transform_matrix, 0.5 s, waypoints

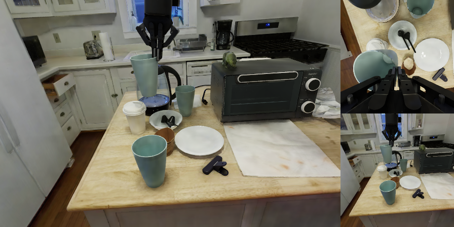R 773 143 310, 10 7 -99, -78 -61 -13, 3. Camera 302 466 409, 70 -53 -48, -63 -77 -6
matrix: 0.617 -0.780 0.102 0.773 -0.787 -0.613 0.074 0.143 0.005 -0.126 -0.992 0.310; gripper: 0.003

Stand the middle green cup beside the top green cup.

matrix: 0.951 -0.306 0.043 0.700 -0.309 -0.943 0.125 0.336 0.002 -0.132 -0.991 0.161; gripper: 0.000
